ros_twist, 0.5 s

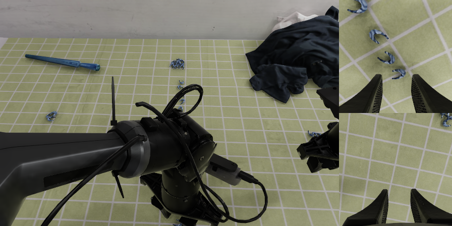R 295 -259 81, 15 3 -99, 17 -99 -1, 28. L 221 5 27, -2 2 -100, -55 -83 -1, 30. Camera 11 18 525, 68 0 -73, 0 -100 -1

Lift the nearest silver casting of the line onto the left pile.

right_twist: {linear: {x: 0.000, y: 0.000, z: 0.000}, angular: {x: 0.00, y: 0.00, z: 0.00}}
right_gripper: {position: 0.028}
left_twist: {linear: {x: -0.004, y: -0.002, z: -0.026}, angular: {x: 0.01, y: 0.01, z: 0.05}}
left_gripper: {position: 0.029}
